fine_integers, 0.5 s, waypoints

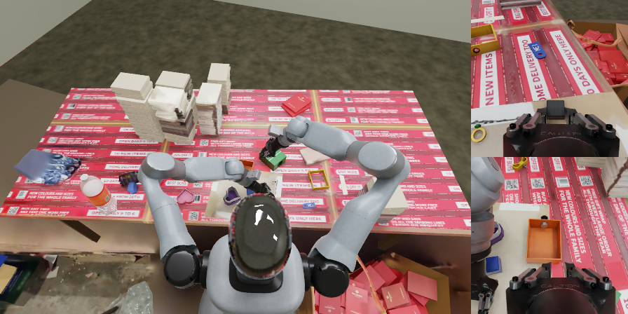R 563 -50 160, 20 43 -88, 98 -17 13, 21. L 385 -118 13, -21 -68 -71, -96 29 0, 28. Camera -154 36 1192, 56 3 -83, 3 -100 -2
56310,-4963,15980,-21625,-18702,-6575,2118,38481,-11850,1337,14528,-19618,6063,2813

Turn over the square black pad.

56305,-4982,15980,-21637,-18701,-6575,2082,38878,-11390,4774,13484,-20650,6405,0
